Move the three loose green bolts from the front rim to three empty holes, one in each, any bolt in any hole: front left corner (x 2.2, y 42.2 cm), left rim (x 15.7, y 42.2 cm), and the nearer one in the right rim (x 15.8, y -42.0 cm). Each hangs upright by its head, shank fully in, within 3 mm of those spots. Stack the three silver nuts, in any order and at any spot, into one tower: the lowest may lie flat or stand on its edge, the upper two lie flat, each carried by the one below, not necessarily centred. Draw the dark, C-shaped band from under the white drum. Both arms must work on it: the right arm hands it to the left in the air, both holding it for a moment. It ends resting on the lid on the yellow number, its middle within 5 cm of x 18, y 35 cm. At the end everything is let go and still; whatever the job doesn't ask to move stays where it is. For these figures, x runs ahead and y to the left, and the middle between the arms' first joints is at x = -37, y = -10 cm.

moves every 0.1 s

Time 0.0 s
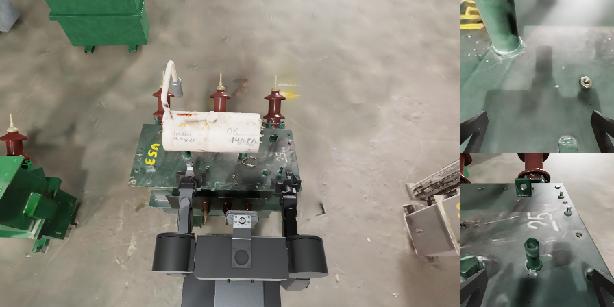C562 R574805383504540592600500496099e581798262 L458805385503565576600499497099e444799275

Re514497502
Re529493504 L501501499
Re538489507 L501501499
Re536488509 L501501499
R497498500e533488511 L501501499
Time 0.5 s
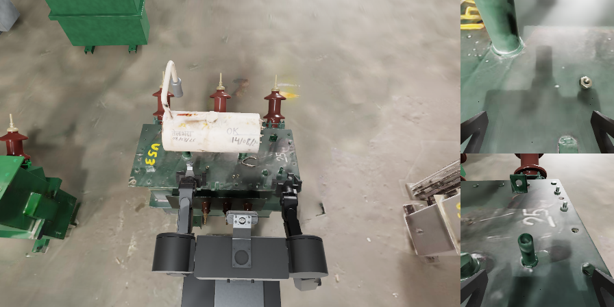C562 R575806382506541591600501494099e594794265 L458805385503565576600499497099e444799275

R497495502e533487514
R496495502e537483518
R499497501e540481520
R500501498e539479521
R501503498e538477523
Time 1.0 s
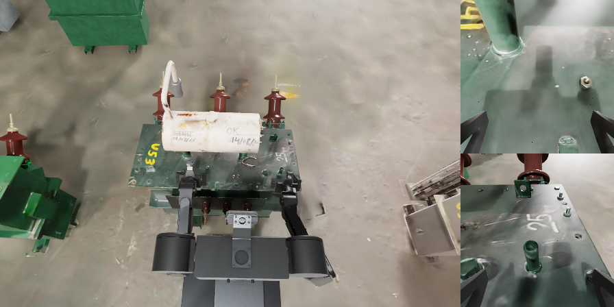C562 R574804383504540592600501496099e607788272 L458805385503565576600499497099e444799275

R502502498e536476525
R503503498e534474527
R502503497e533473529
R504504497e531472530
R505503497e528471531
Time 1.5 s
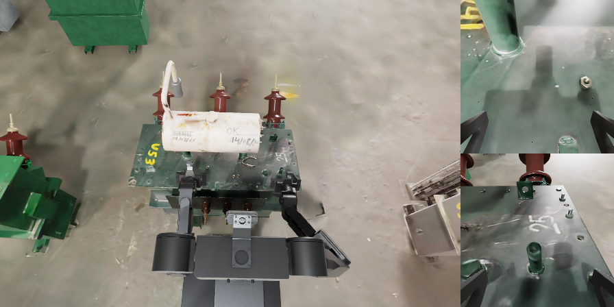C562 R573804384503539592600501496099e618779281 L458805385503565576600499497099e444799275

R505504497e524472530
R505504497
R505504497
R506504497
R505503498
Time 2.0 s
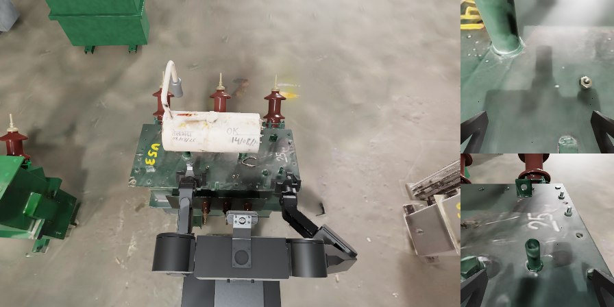C562 R574805383504540592600500496099e623774287 L458805385503565576600499497099e444799275

R504500500
hold
hold
hold
hold
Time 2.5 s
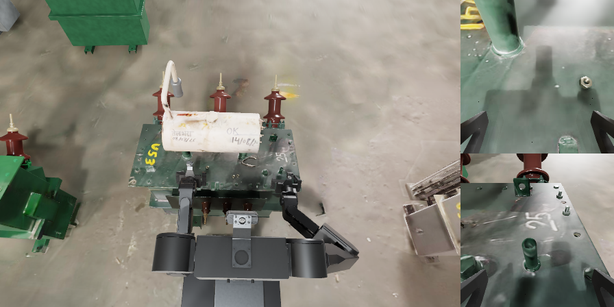C562 R574805383504540591600500495099e624773288 L458805385503565576600499497099e444799275

hold
hold
hold
R492499500499496500460 L490497497497500500460
R485498499498492499460 L479494495494501501460
R476496499497487499460 L460487494492500502460
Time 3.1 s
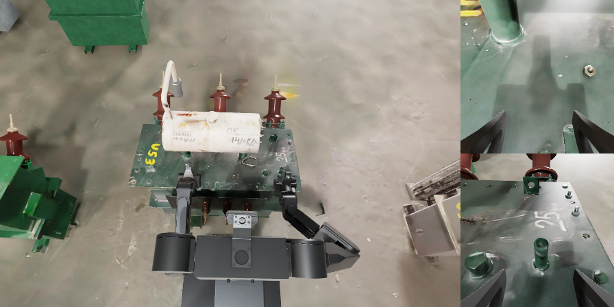C562 R570805383497542591600499504056e625771290 L454807382505572569600497495056e440798275

R471495499496484498467 L448482493491500503467
R468495500496482498483 L441480492490500504482
R466495502496480498495 L438482489488500504495
R467496503495480498500 L441483491489499504500
R468497504495480497500 L445486492489499504500e446471506
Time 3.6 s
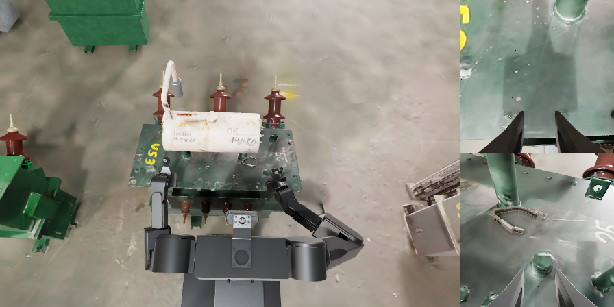C562 R553802382469550581593499537029e627766298 L430800376503585552600501494029e421791279

R469498506496481497500 L463498494492500502500e454474500
R470501506495482497500 L471508494494500505500
R469503506495481497500 L496517495496501500500
R467503506495481498500 L505520497e489492494
R466503506495481498500 L505518496e486490494
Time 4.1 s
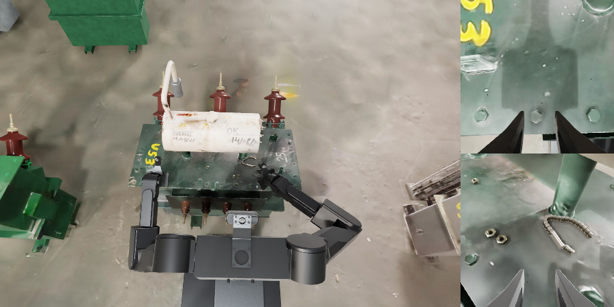C562 R534801383442559556570501572029e625760312 L420802375501588547600501494029e408784278

R466503506495481498500 L498514494497502502500
R467504507495482497500 L497510497
R466503508495481497500 L501510497
R469504507495483498500 L501509497e487490498
R473504510496486498500 L501509497e484487499
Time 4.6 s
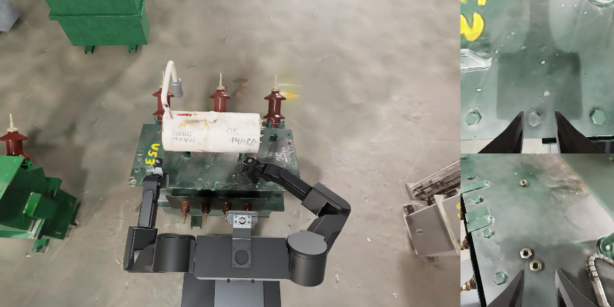C562 R518800384429565527540506592029e616756327 L420805375501588547600501494029e404781277

R482512506496490498500 L497507496498501502500
R488516505498495499500 L499506497
R495519500 L502506497
R497518498 L502506497e489490500
R496515497 L502505497e487488501
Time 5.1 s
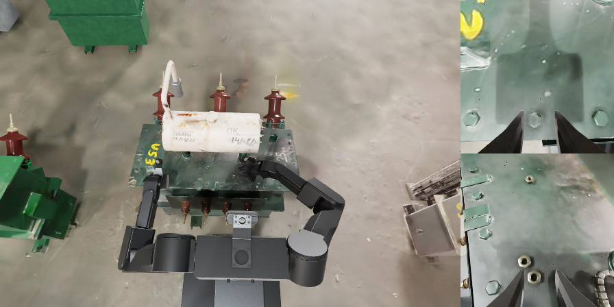C562 R515805386428566521534507594029e611755332 L420806375501588547600501494029e401778277

R495515495 L497503496498502502500
R495515494
R495515493
R495515492 Le490490502
R494515492 L501502499e488489503
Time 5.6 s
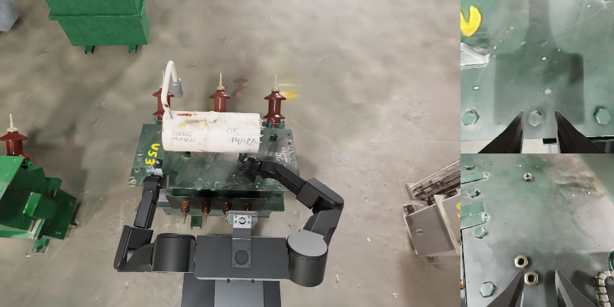C562 R515806387428566522534506594029e610755333 L420807374502589546600501494029e398776277

R495514492 L498500498
R495513492
R495512492 L502500500
R495511493 Le495494502
R495511493 Le495494502
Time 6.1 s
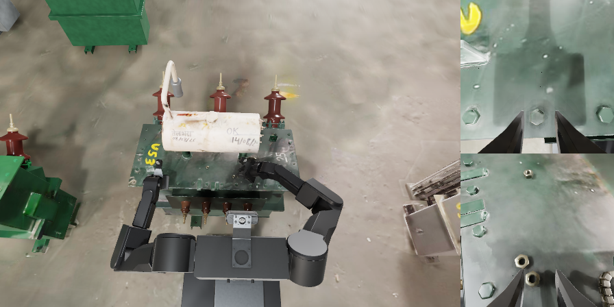C562 R515808386428566521534507594029e610756332 L420807374502589545600501494029e396774278

R496508494
R499504498
hold
hold
hold
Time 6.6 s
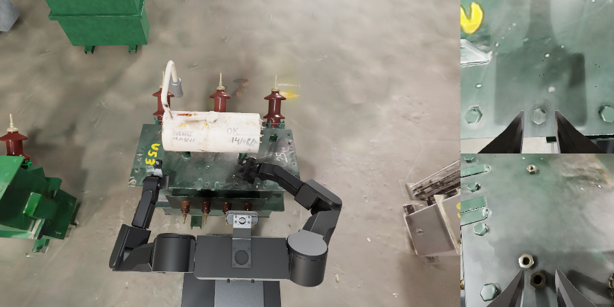C562 R514810385428566520533508594029e609757332 L419807374501589545600502494029e395773278

hold
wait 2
R500505499 L500506500
R499511498 L500511499
R499512497 L499514498
R499511497 L499516496
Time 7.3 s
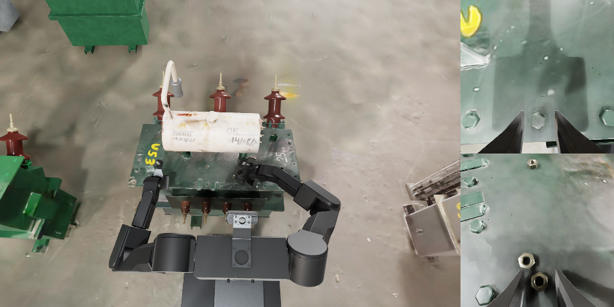C562 R514813385428566520533508594029e608758332 L420808374501588547600502493029e395773277

R500506499 L499513497
R500504500 L500510497e498497501
R500504499 L500508498e498497501
R500504499 L499506497
R500503499 L496503499
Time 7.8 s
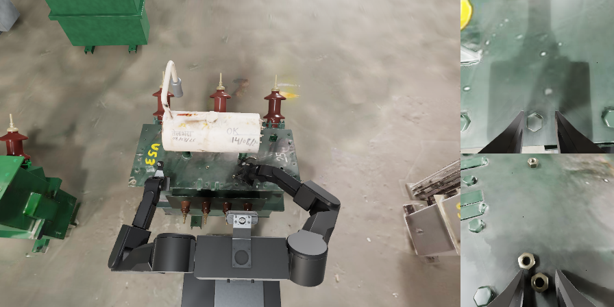C562 R513814385427566520533508594029e608759332 L421811374502589546600502492029e395772277

R500503499 L496503499
R500503498 L496503499
R500503499 L497502499
R500503499 L498501499
R500503499499500499491
R500503498499500499491
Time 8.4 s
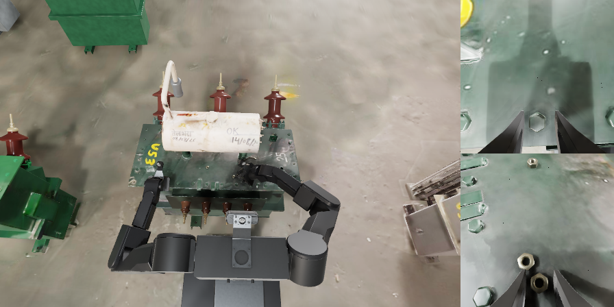C562 R513814385427565520533508594026e608759332 L420811374502589546600502493029e395772277

R500503498499500499495
R500503498
R500503498
R500503498
R500503498499500500491 L500501500499500500491
R500503498499500500491 L500501500499500500491
R501503498499500499495 L499500501500499500495
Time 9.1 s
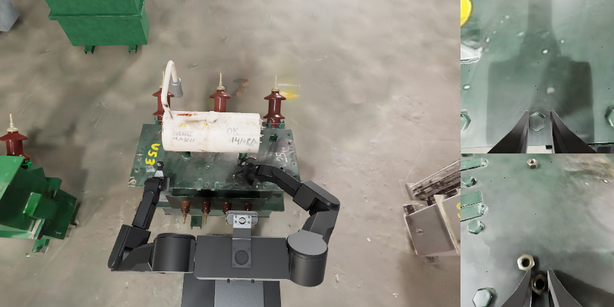C562 R513814385427565520533508594014e608759332 L420811374502589546600502493021e395772277

R501503498
R501503498
R501502498
R501503498499500499486 L500500501500500500490
R501503498500500499486 L500501500500500500490
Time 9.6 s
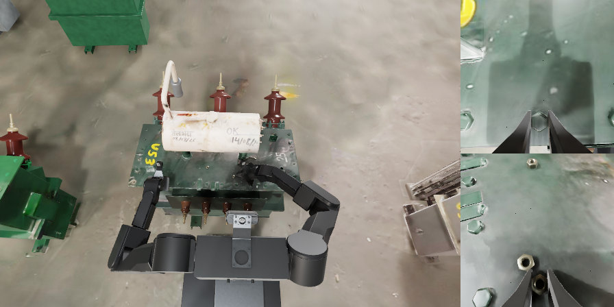C562 R513814385427566520533508594014e608759332 L419811374501589546600502494016e395772277

R501502498499500500487 L501501500500500500495
R501503498
R501503498 L502500501
R504489503 L502500500500500500485
R507475508
R512465504 L499484503
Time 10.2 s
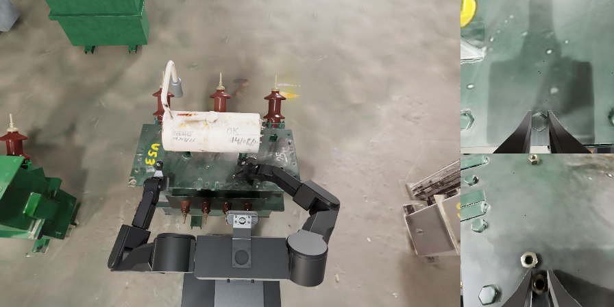C562 R514813383429568517533512594014e608758332 L419811374501589545600502494015e394771278

R515457501504500501490 L497467507
R513471498505500501490 L499456508
R505485496505500503490 L500451507504502501490e482478511
R496495500503500502490 L492454514502503501490e477470517
R492499502 L484459520499506502490
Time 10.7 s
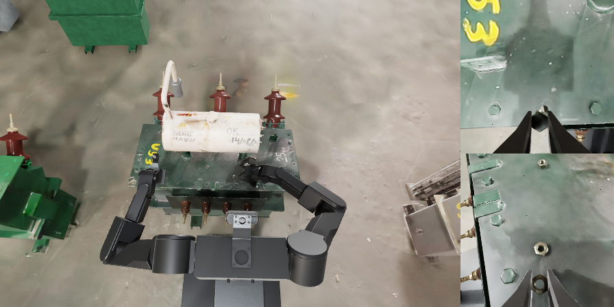C562 R516809380429568518533509594014e612757330 L417795377502591541600501492015e388763285

R492497506 L473467531497507501490
R492495506 L463476535494507502490e482459535
R496496505 L452482540492505503490e484455540
R498497505 L447487540492505504490
R498496504 L455503542491503501490
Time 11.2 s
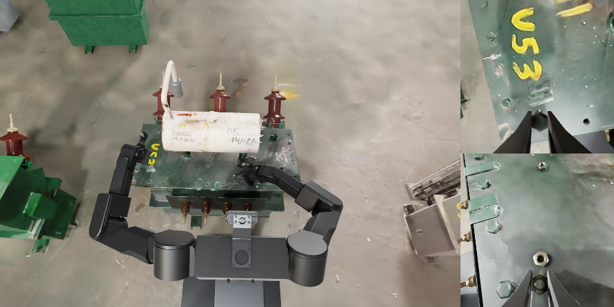C562 R513810381429567519533509594014e610758331 L398784395504595530597504476015e383746303

R497495503 L462516542491503499490e512476552
R498495503 L471521538491504498490e516476553
R498495503 L467519530491503500490
R499494503 L474519520494500500490
R500494503 L487521510496498498490
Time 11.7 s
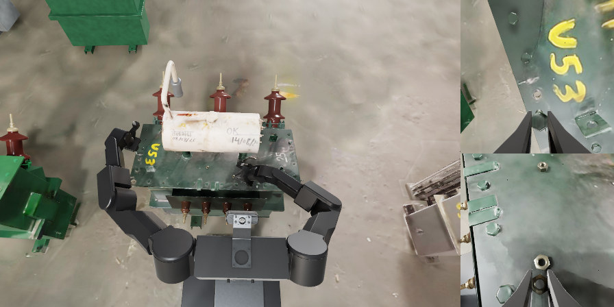C562 R512810381429567519533509594014e609758331 L384792411506598519595501468015e391736325

R500494503 L495523499
R500494503 L500523495
R500494503 L503515498
R501495503 L505513498
R501497502 L506509501
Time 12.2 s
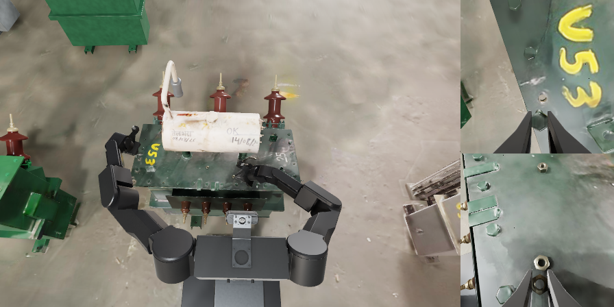C562 R512810381428567519533509594014e609758331 L382800410506598518595500470015e392736327

R502497502 L507508501
R501498502 L507507501
R500498501 L506506501
R500498501 L506505501
R500498501 L506504502
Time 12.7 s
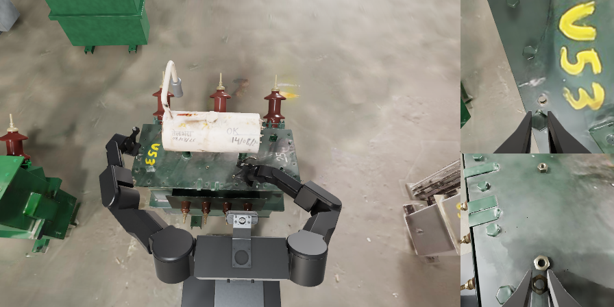C562 R512810381428567519533509594014e609758331 L382802409506598518595500470015e393737327

L506504502
L506503502
L507501503
L506501503
L506501503
L506500502
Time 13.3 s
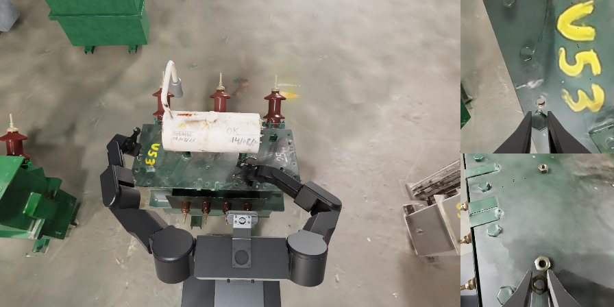C562 R512810381428567519533509594014e609758331 L383803410506598518595500469015e393737328

L503499501
hold
hold
hold
hold
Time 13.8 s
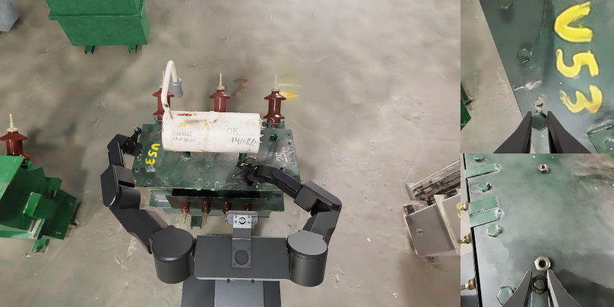C562 R512810381428567519533509594014e609758331 L383803410506598518595500468015e393737328

hold
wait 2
R496502502 L500504500
R491505504 L500508499
R489506506 L499509498
R488505506 L499509499
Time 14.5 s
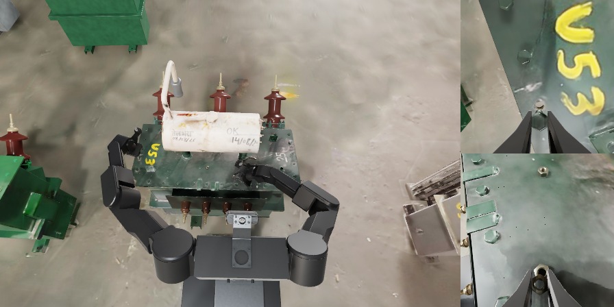C562 R510811382428567519533509594014e607759332 L383804410506598519595500468015e393738328

R493503506 L501506500
R496502506 L502505501
R497501505 L502502502
R497501503 L501501501
R498500503
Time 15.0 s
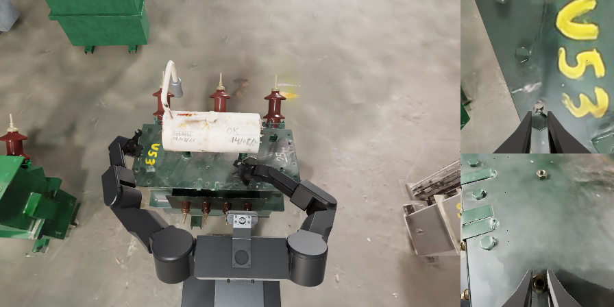C562 R508811383428566519533509594014e605760333 L383806409506598518595500468015e394738328

R498500503
R499500503
R498500503 L501499502
R499500502 L501499502
hold
L500502500
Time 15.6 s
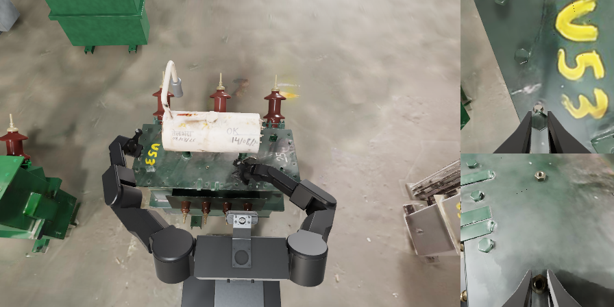C562 R508811384428566519533509594014e605760333 L383806410506598517595500468015e395738329

L500503500
R500501500500500500520 L501504500
R500501500501500500520 L501505500
R500500500500500500517 L500505499501500500490
L499506498502499499490
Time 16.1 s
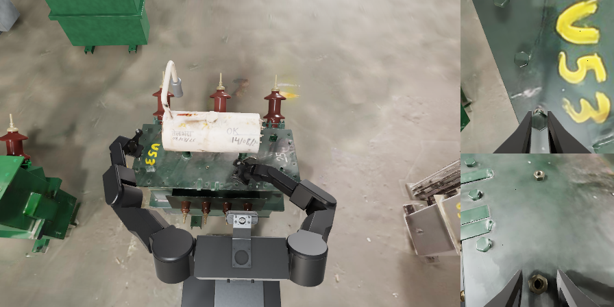C562 R508811384428567520533508594032e605759333 L384807411506598519595500468015e395738329

R503491499 L498504497505500498490
R507483499 L498503495507500498490
R510473499 L498499496508500497490
R516471499 L498495498509500496490
R492478496500506497500 L497496498509499497490
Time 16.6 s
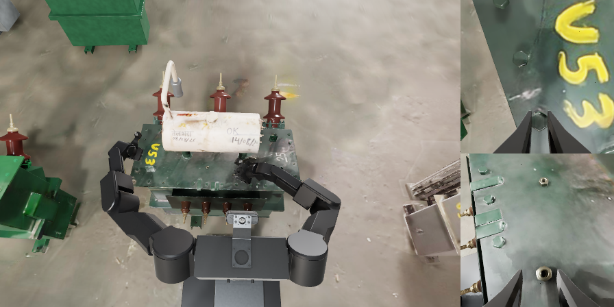C562 R511805383431569521537509593032e606758334 L384809409509595530595501468015e392741323

R465487491498510494500 L498497497508500497490
R437488479496506496500 L498496497507500497490
R430490476496506497500 L497495497507499497490
R438496480496508495500 L498496497505500498490
R443500481494509494500 L498497498503500498490
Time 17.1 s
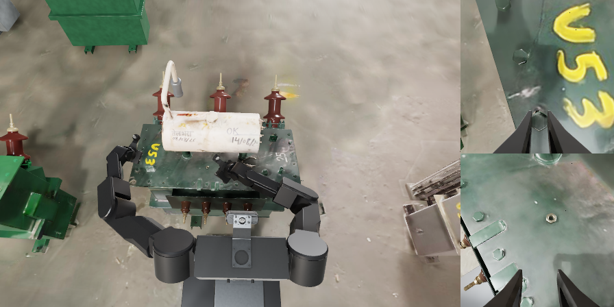C562 R485799381446579530556508582032e585763340 L383810409512592538595501468015e389743318

R442501481494509494500 L498496500503499498490
R442501483494510493500 L497497499
R449503487495509493500 L498497498
R454502491496508493500 L498497498
R472508496498506494500 L498497499
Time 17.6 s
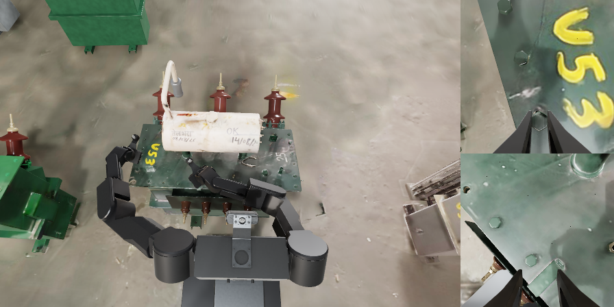C562 R459799374460587529570508571032e554765343 L383809409513591540595500468015e389743317

R484513499499504497500 L498498499
R498519500499503498500 L498499500
R503520500e500502498 L498500499
R503519495e501502498
R504517495
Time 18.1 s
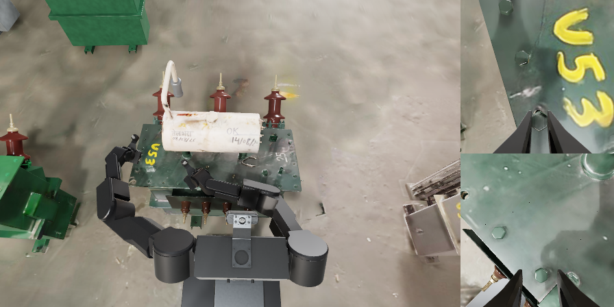C562 R455803374462587531571506570032e548764343 L383809408514591540595500468015e388743317

R504513498
R504513497
R504513496
R504513494
R503513494
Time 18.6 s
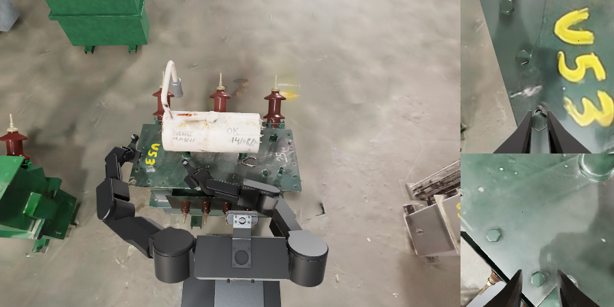C562 R455805375462587532572505569032e548764343 L383809408513591540595500468015e388743317

R503513493
R504512494497501499500
R504511493e502502499
R503511494
R503508497
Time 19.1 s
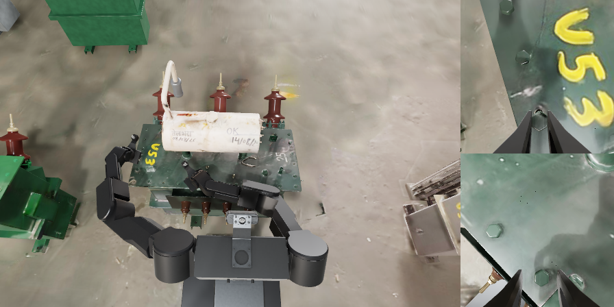C562 R455807374463588531572506569032e548764343 L383809408513591540595500468015e388743317

R504505499
R503504499
R502504498
R502504498
R502504498
R502502499
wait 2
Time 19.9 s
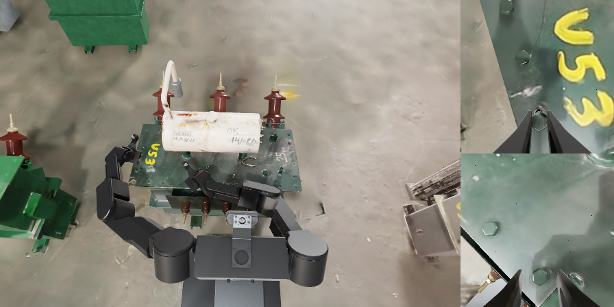C562 R456808374463588530572506569032e548765343 L383809408513591540595500468015e388743317

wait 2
R501506500 L500504499
R503513500 L500509498
R504515498 L500510498
R505514499 L500509499
R502508500 L501508500
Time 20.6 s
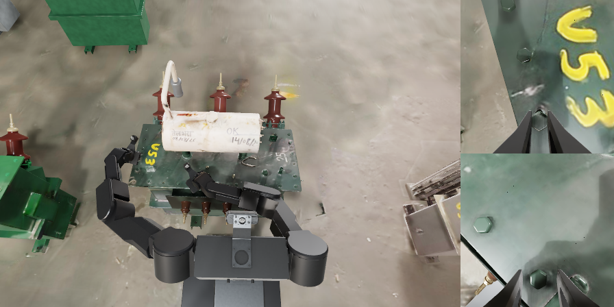C562 R457812373463588530572507569032e549766342 L382810408515590542595499469015e388744316

R501505500 L502507501
R501504499 L502507500
R501503499 L502507499
R501503499 L502506500
R501503499 L502505500
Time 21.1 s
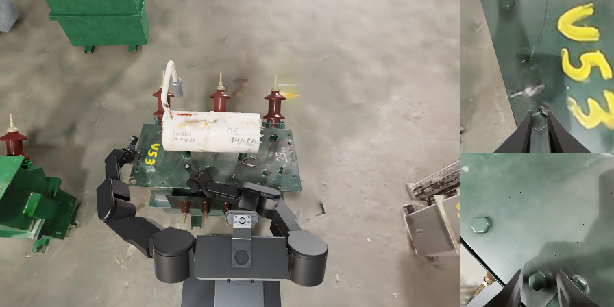C562 R457812373463588530572507569032e549767342 L382811408515590542595499469015e389744317

R500503499500499500494 L502505500
R501503499500499500494 L502505500
R501503499e500497503 L502504500
R500503498e499497503 L502502501
R501503498 L502500501
